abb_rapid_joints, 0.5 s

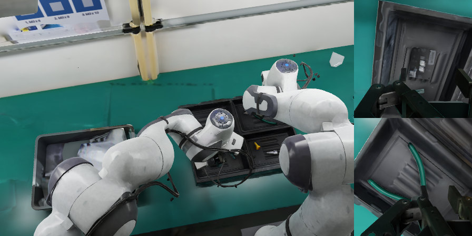R joints 12 12 -23 -136 4 146 -52, 498 -431 94, -1 -4 -100, -61 79 -3, 34. L joints -36 27 -20 -112 13 139 15, 364 -179 97, 1 -3 -100, 98 18 1, 71. Camera 2 30 1260, 42 -8 -90, -18 -98 0
T_ROB_R: MoveAbsJ [12.4,11.7,-22.8,-135.5,4.4,146.0,-52.4], vmax, fine, tool0;
T_ROB_R: g_MoveTo 34.2;
T_ROB_L: MoveAbsJ [-35.6,26.9,-19.8,-112.2,13.4,139.1,15.4], vmax, fine, tool0;
T_ROB_L: g_MoveTo 70.7;

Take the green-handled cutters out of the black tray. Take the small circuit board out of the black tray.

T_ROB_R: MoveAbsJ [11.7,14.1,-21.8,-133.1,6.2,145.6,-54.7], vmax, fine, tool0;
T_ROB_R: g_MoveTo 34.0;
T_ROB_L: MoveAbsJ [-37.5,32.2,-19.8,-104.6,15.0,134.9,18.0], vmax, fine, tool0;
T_ROB_L: g_MoveTo 70.4;
